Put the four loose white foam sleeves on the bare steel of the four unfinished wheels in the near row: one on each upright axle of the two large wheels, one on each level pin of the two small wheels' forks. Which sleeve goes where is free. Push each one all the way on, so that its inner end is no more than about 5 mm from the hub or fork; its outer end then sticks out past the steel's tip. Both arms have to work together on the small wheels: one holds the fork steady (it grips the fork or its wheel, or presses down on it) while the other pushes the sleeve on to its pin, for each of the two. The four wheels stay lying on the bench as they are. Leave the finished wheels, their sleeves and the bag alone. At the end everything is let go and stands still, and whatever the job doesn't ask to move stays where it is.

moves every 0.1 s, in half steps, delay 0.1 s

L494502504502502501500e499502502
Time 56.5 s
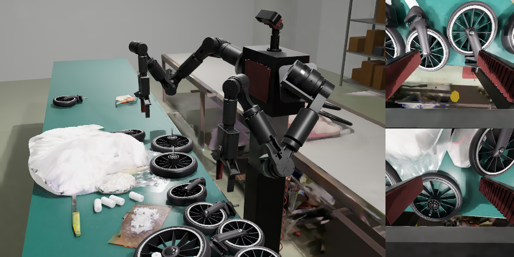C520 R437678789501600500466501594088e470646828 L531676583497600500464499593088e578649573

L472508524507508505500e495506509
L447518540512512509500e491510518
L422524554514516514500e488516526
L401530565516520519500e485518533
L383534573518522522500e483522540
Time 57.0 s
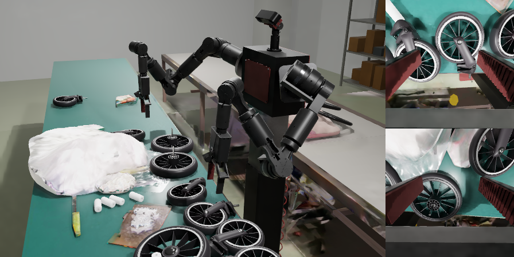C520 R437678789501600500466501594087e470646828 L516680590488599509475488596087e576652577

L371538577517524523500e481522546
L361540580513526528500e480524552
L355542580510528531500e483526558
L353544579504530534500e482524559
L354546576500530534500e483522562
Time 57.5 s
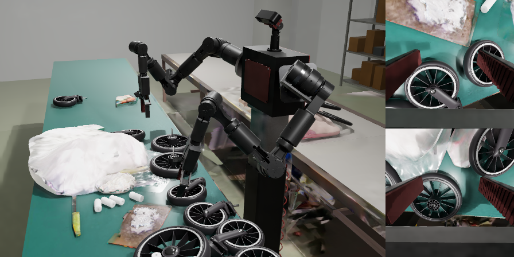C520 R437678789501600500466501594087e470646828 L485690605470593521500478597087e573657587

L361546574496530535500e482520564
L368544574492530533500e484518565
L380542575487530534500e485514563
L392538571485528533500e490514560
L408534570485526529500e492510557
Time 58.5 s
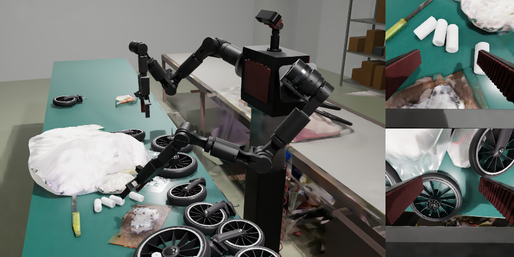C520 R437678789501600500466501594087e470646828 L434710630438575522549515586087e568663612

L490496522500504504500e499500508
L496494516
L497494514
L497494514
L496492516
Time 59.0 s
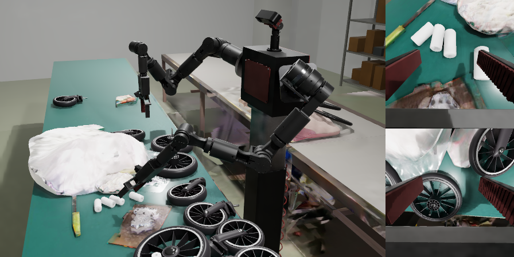C520 R437678789501600500466501594087e470646828 L432710632437574523550517585087e568663614

L496494509
L498498506
hold
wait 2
L500498500500500500495
L500498500500500500495
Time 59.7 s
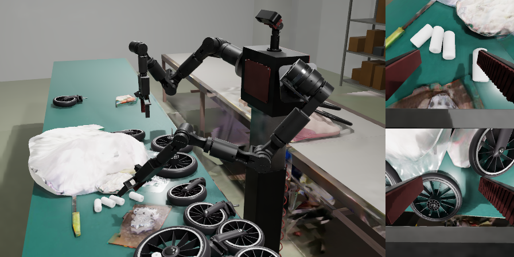C520 R437678789501600500466501594087e470646828 L432710633437574523551517584087e568663614

L491502507500500500495
L480504514500500500490e485488484
L475504516500500500490e480484480
L477504511497502501490
L479512509498500499490
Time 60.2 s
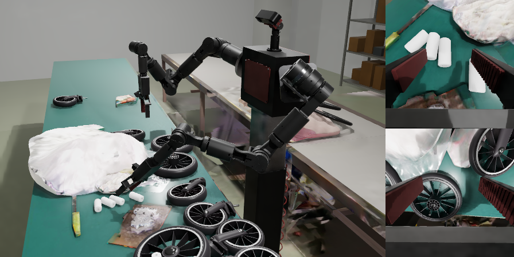C520 R437678789501600500466501594087e470646828 L428711637437574524551517584069e565661612

L482520508500500500490
L487514506500500500490
L497518501500500500490e500496483
L502524501500500500490e506498479
L504524495498500499491
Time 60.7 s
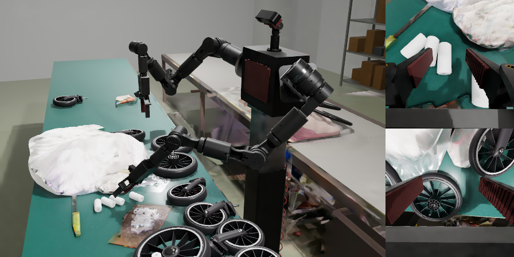C520 R437678789501600500466501594087e470646828 L425715640437573524552517584049e563660612

L502522494
L500524500
L500516500500500500495
L502506501500500500495e502498490
L501500498500500500495e500498489
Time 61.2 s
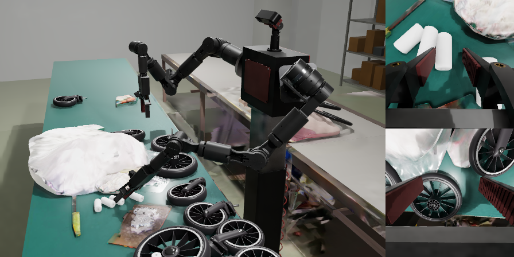C520 R437678789501600500466501594087e470646828 L425719638436574523551518584043e563660611

L501502498500500500490
L501502498500500500490
L501500498500500500490
L500500500500500500490
L500500500500500500490
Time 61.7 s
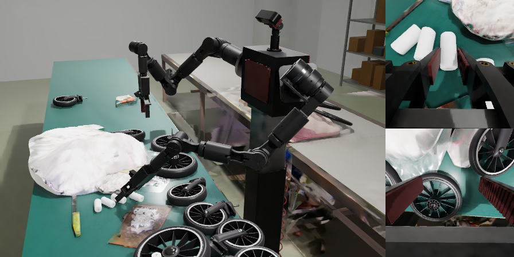C520 R437678789501600500466501594087e470646828 L425719639436573524551517584026e564660610

L500500500500500500490
L500500500500500500492
L500500500500500500493
L500500500500500500495
L501500498500500500505
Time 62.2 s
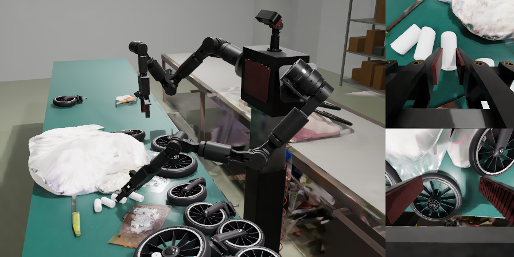C520 R437678789501600500466501594087e470646828 L425719639436573524551517584021e564660610

L503488499
L504476500
L506470500
L506472500
L506472500
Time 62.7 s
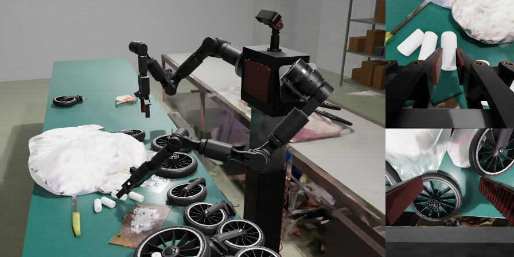C520 R437678789501600500466501594087e470646828 L426714639436573524551517584021e564660609

L504470500e496492482
L504470500e497492480
L505470498
L505470498
L506470500
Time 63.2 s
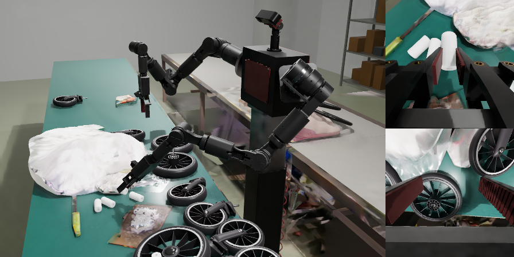C520 R437678789501600500466501594087e470646828 L428707638436573523551518584021e564659606

L506472500
L504472500
L503482499
L500492500
hold
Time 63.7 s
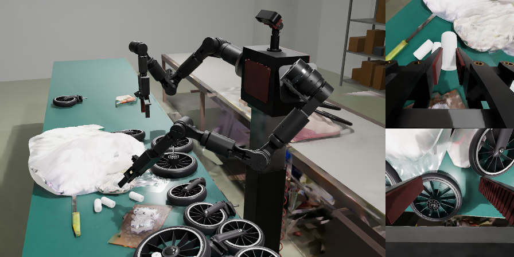C520 R437678789501600500466501594087e470646828 L429702638436573523551518584021e563658605

hold
L502498507498504499500e497498501
L502490524491512501500e492496504
L505478549483522506500e486492508
L511470574473534509500e483490511
L515464596463546512500e475486516
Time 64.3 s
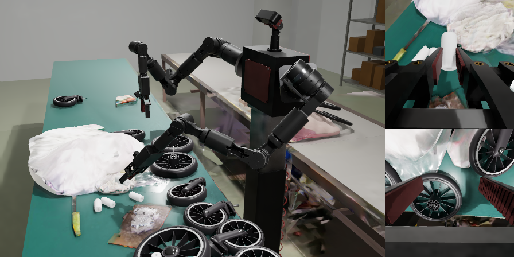C520 R437678789501600500466501594087e470646828 L430699644437574524560526576021e561657606

L521456610456554514500e469480520
L532452621451560516500e467478526
L540450628445564520500e466476528
L550452630440568522500e465474530
L561456628436572523500e464472533
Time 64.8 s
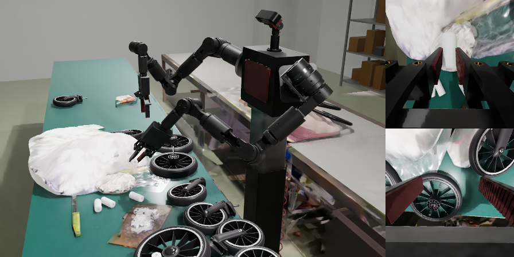C520 R437678789501600500466501594087e470646828 L437688673439576523580558517020e554652611

L567460623435572525500e465470536
L572464615433572524500e467470537
L577470603433572526500e469468537
L579474592434568527500e472470534
L578480576435564525500e474470535
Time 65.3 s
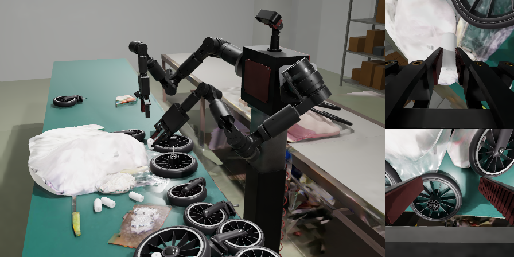C520 R437678789501600500466501594087e470646828 L457679704435575516543553427020e545644621

L574484564438560524500e477472534
L568486553442554523500e482474532
L559492541449548522500e485478529
L550494532457540518500e487480523
L541496522465530515500e490484520
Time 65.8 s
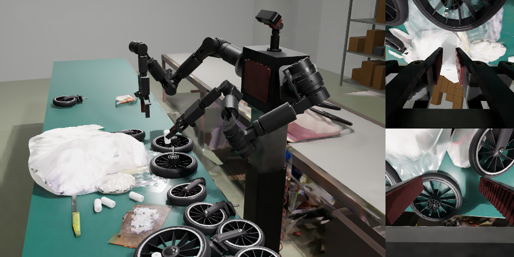C520 R437678789501600500466501594087e470646828 L473677716429569512494511401020e540638628

L529496515472522511500e492488516
L518498509485514505500e496492509
L507498505495506502500e497496501
hold
hold
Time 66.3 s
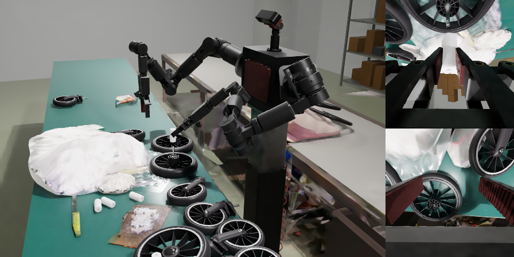C520 R437678789501600500466501594087e470646828 L478676719427567512482498402020e539636631

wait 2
L500504500
L500508500
L500510500
L500508500e491488495
L500508500e489484494
L498506499
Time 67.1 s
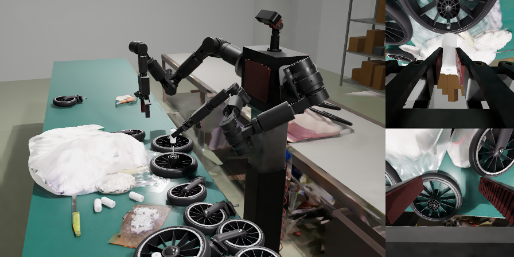C520 R437678789501600500466501594087e470646828 L478678719426567512482497402020e539635631

L500506500502500501500
L500506500
L501506498e491486496
L501504498e488482498
L498502499
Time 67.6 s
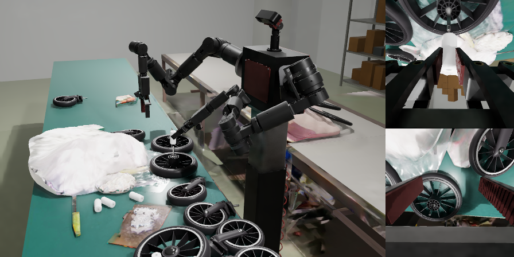C520 R437678789501600500466501594087e470646828 L478679719426566512482498402020e537634629

L500504500
L500504500
L500506500
L500506500
L500506500e492486499
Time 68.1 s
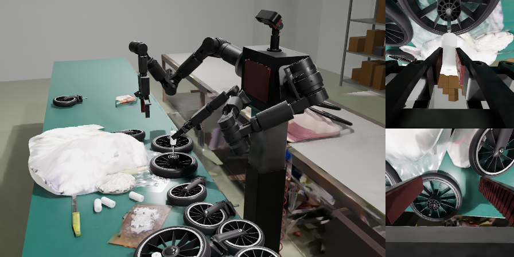C520 R437678789501600500466501594087e470646828 L478680719426566513482498402020e537633629

L500506500e490484498
hold
hold
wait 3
L504504501
L506506502503500499500
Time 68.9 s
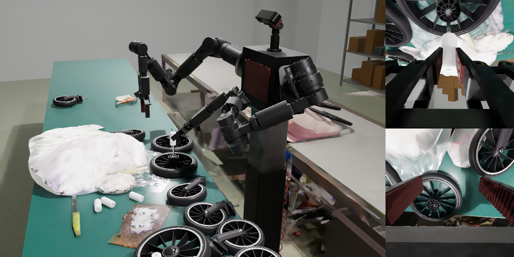C520 R437678789501600500466501594087e470646828 L478681719426566512482498402020e536631629

L504506500
L503506499
L499512497
L498518499
L498520499e497494497
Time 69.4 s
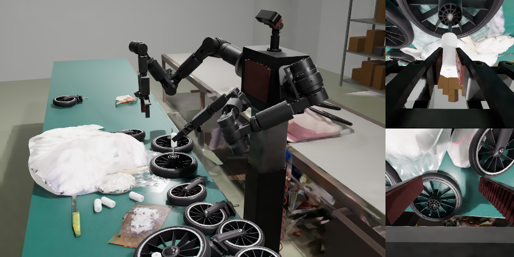C520 R437678789501600500466501594087e470646828 L479683720427567513482499402020e536632628

L498522499e496492499
L499524497
L501528498
L501524498
L501524498
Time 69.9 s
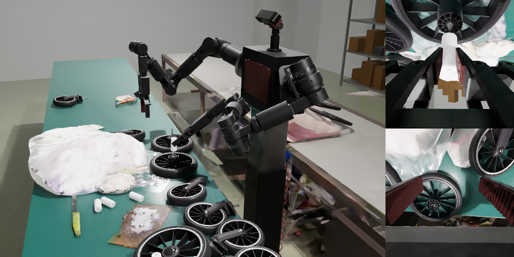C520 R437678789501600500466501594087e470646828 L479689719427567513482499402020e536632627

L501528498
L501524498
L500522500
L500526500
L501522498
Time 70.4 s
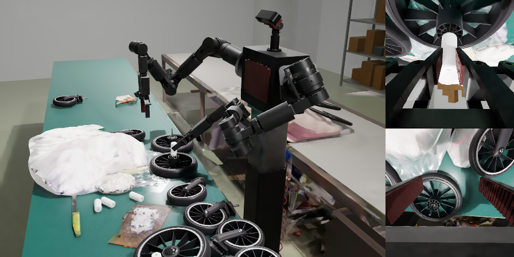C520 R437678789501600500466501594087e470646828 L479695719427567513482499402020e538634627

L500514500e496492500
L500508500e493490502
L499504502
L504506501
L504506501500500500526
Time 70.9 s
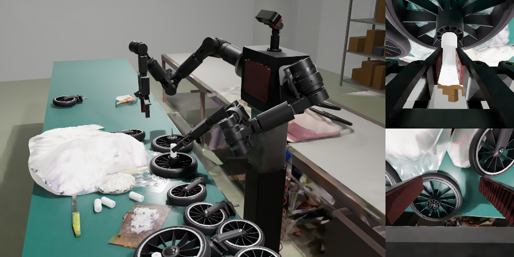C520 R437678789501600500466501594087e470646828 L478696719426566513482499402020e537634627

L502504501500500500526
L503504499500500500521
L500500500500500500505
hold
hold
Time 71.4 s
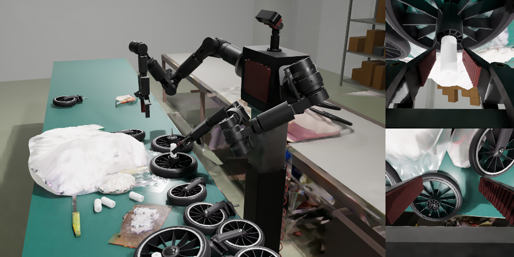C520 R437678789501600500466501594087e470646828 L478697719426566513482499402045e537634627

hold
L501488498
L503476499
L504470500
L503472499
L504472501500500500505
L504472501500500500505
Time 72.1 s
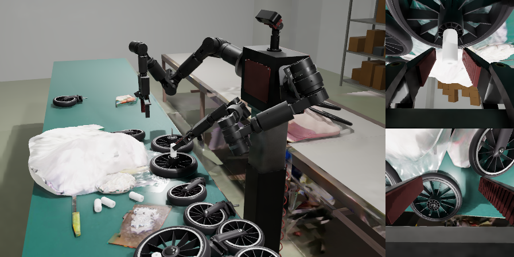C520 R437678789501600500466501594087e470646828 L480692719426566513482500402046e536632627

L503470499
L503470499e487478501
L504470500e488478504
L502480501
L500494500
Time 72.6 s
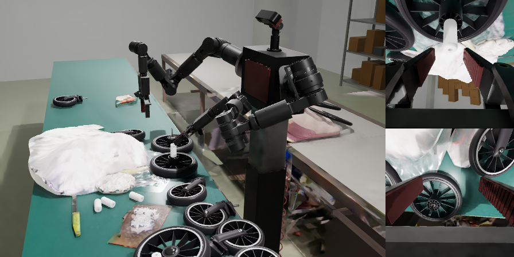C520 R437678789501600500466501594087e470646828 L481685719426566514482500402048e534629628

hold
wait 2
L493500497503496499500e500500500
L471498485513484494500e500502494
L441498469525468490500e502504484
L414498451535452485500e502504477
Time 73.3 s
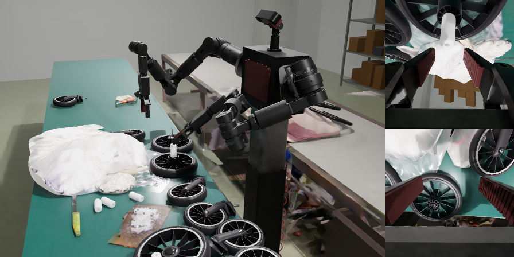C520 R437678789501600500466501594087e470646828 L475684716427568511493509401048e534629626

L393500428546440481500e503506469
L379504406555428478500e506508462
L375510385562418476500e507510458
L375518368567412474500e508510456
L381528351572406474500e511512453
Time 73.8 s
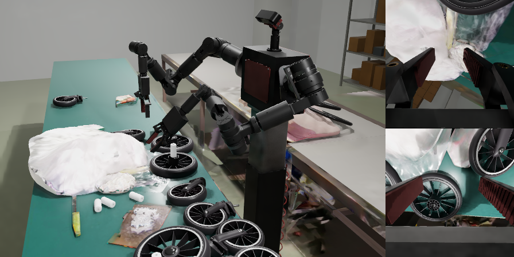C520 R437678789501600500466501594087e470646828 L448686695436577504552547429048e535631618

L394538338576402473500e514514452
L412546335576402475500e516514452
L431552335571404475500e517514455
L449558344569410477500e517514461
L463558358563416479500e516512463
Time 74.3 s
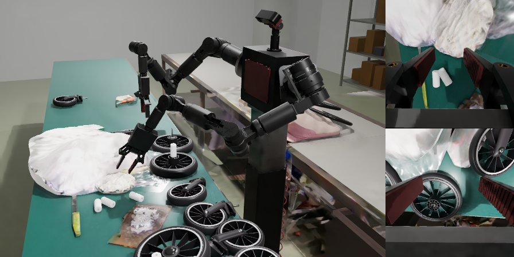C520 R437678789501600500466501594087e470646828 L425697655450586510584545531048e539634607

L478556376555426480500e514510469
L488546401544440485500e511508476
L494536430534456489500e511508483
L498524459520474493500e506504489
L499510485508490496500e501500496
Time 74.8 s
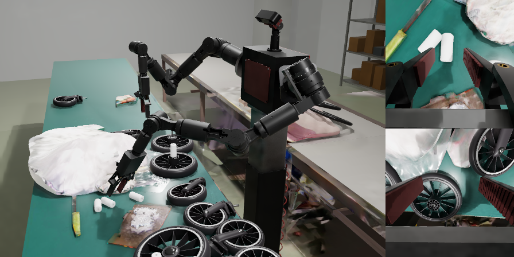C520 R437678789501600500466501594087e470646828 L421709630454587519555511583048e542636600

hold
hold
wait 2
L490504505
L480510507
L477512511
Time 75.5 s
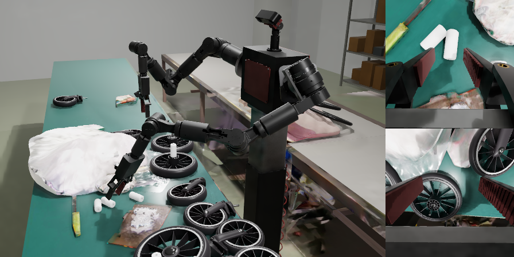C520 R437678789501600500466501594087e470646828 L420710628454587519552509585048e541635601

L481510510
L489516507
L492524504
L495524502
L497524503
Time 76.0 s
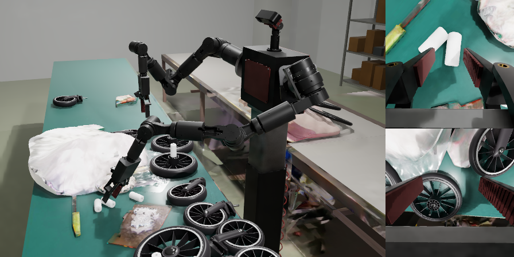C520 R437678789501600500466501594087e470646828 L416714629454587519552509585048e538633605

L499526504
L499522502
L500512500500500500465
L502504501500500500465
L502500501500500500475
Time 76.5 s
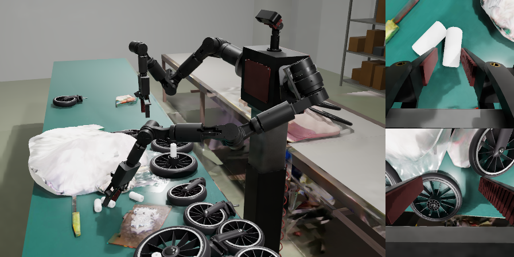C520 R437678789501600500466501594087e470646828 L415719629454587519552509585021e538633607

L500500500500500500493
L500502500500500500495
L500500500500500500495
L500500500500500500495
L503490499500500500505
L504476500
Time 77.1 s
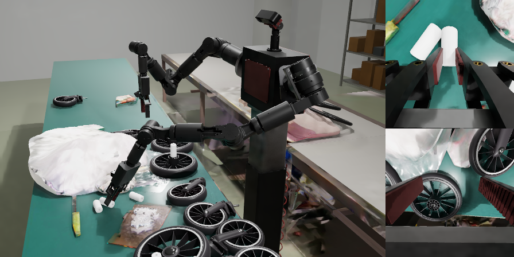C520 R437678789501600500466501594087e470646828 L415718630454587520553509585020e538633607

L506470500
L505472498
L505472498
L505472498
L507472498
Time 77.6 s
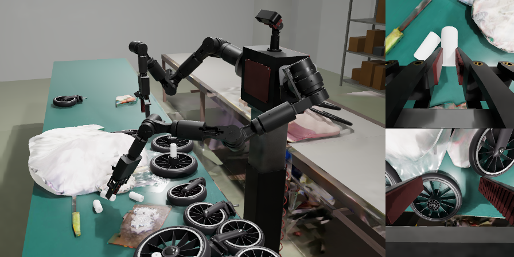C520 R437678789501600500466501594087e470646828 L417711632454586521553508584020e539634604

L505476498
L503488499
hold
hold
hold
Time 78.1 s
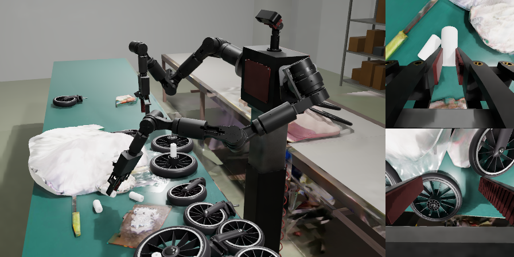C520 R437678789501600500466501594087e470646828 L418708631454586521553508584020e539633603

L497492503495506502500e497498501
L493470512478524509500e493492506
L487438529454544515500e487484512
L482408549434562522500e482476519
L481386563421574528500e479472522
L488374579412580529500e478470524
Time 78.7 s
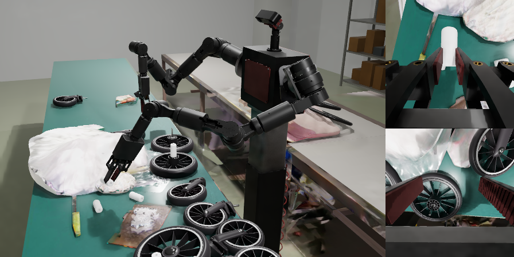C520 R437678789501600500466501594087e470646828 L415693636448585505575543551020e537630605

L497368593406580529500e478466530
L506368603408574529500e478468530
L518380605415566528500e483470528
L526400595427554524500e486476525
L525426576445540520500e489482517
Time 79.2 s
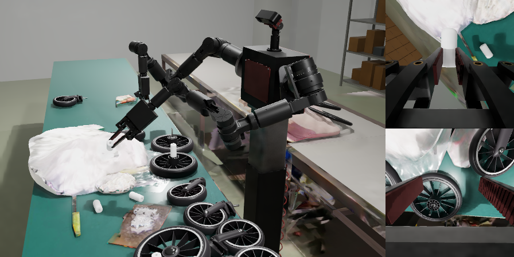C520 R437678789501600500466501594087e470646828 L416662660425564485563562453020e532623611

L516456549467524513500e494488511
L507482520487508506500e498494506
L502494505
hold
hold
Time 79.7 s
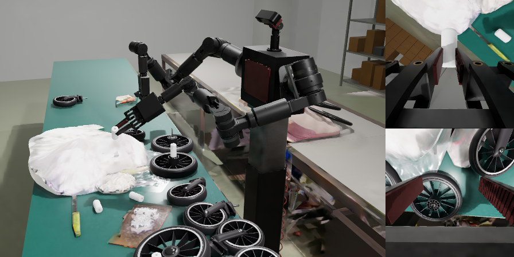C520 R437678789501600500466501594087e470646828 L419654669418555484550554432020e531621614

hold
L500502517498506499500e499500502
L499508566492524499500e498500512
L505516630482544502500e497500525
L520526687475562504500e497502537
L543534732469576508500e498502546
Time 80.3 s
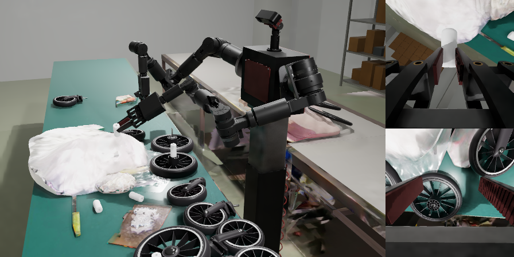C520 R437678789501600500466501594087e470646828 L420657692415553501527544415020e531621618

L572540758468586511500e499502553
L605544768467592515500e500502556
L633548759470592518500e502502556
L653548737473588520500e505502555
L660546701477580521500e504502551
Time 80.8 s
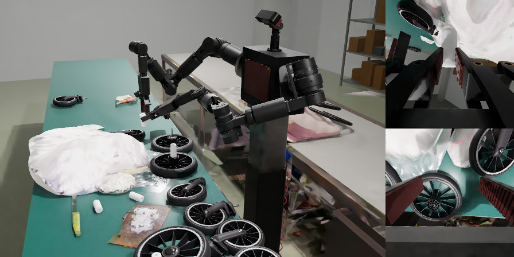C520 R437678789501600500466501594087e470646828 L443667752427549547455518412019e531621630

L650540659482566519500e505500543
L622530612488550515500e504500534
L576518565495530509500e504500518
L531508525497512503500e502500507
L507502505
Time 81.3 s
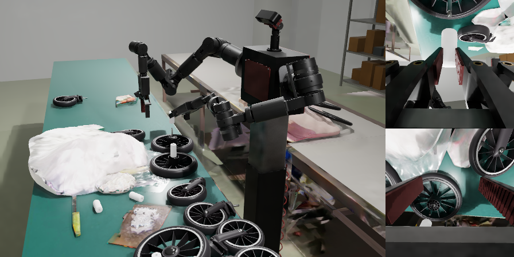C520 R437678789501600500466501594087e470646828 L473674784449548571419500441019e532621639

hold
hold
hold
L500504500
L502506501502500501500
L503508499
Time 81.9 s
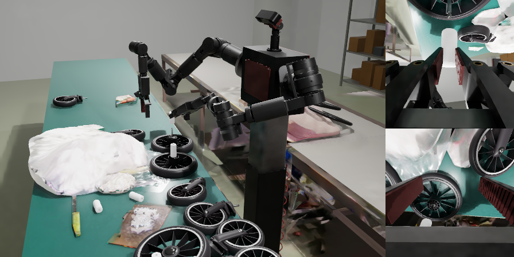C520 R437678789501600500466501594087e470646828 L473675783448549571419499441020e532622639

L503510499501500503500
L502506501
L502508501e498498499
L502506501e496494499
hold
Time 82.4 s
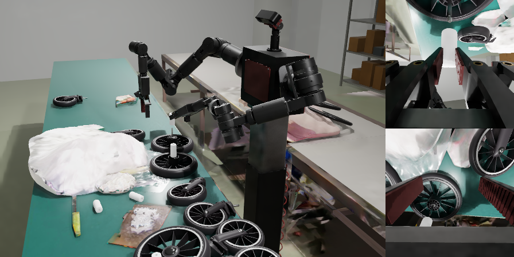C520 R437678789501600500466501594087e470646828 L473677783448547571419499441020e533624639

L502502501
L502504501502500501500
L500506500
L501508498e496494499
L501506498e494488500
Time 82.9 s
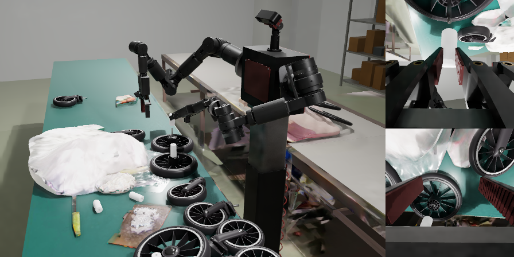C520 R437678789501600500466501594087e470646828 L474678784448547571419500441020e533624638

L500504500
L500504500
L500506500
L500504500
hold
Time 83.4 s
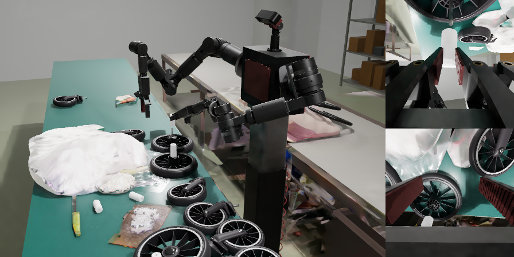C520 R437678789501600500466501594087e470646828 L474678784448546571419499441020e533624639

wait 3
L499508497
L498516495502500501500
L499514497
L502512501
L505512504
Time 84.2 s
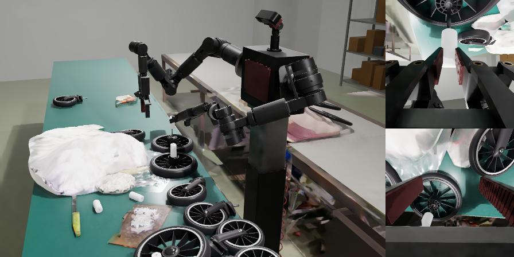C520 R437678789501600500466501594087e470646828 L473681783447546571419499441019e534626638

L506514507
L505520504e502502505
L502522501e502502505
L500526500
L501526503
